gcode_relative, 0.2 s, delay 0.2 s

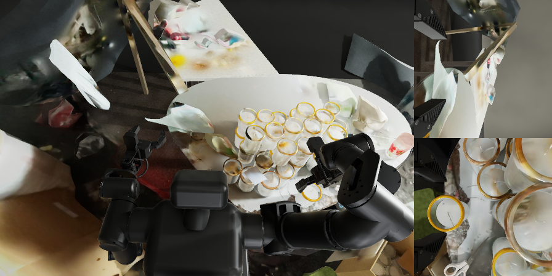R 216 -446 142, 1 -1 -100, 24 -97 1, 97. L 479 235 159, 96 -14 -26, -14 -99 1, 108. Camera -168 -27 1103, 53 1 -85, 3 -100 1

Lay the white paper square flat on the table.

T1 G91 G1 X2.8 Y25.9 Z-0.7 A-0.6 B-0.2 C3.3 S96.1
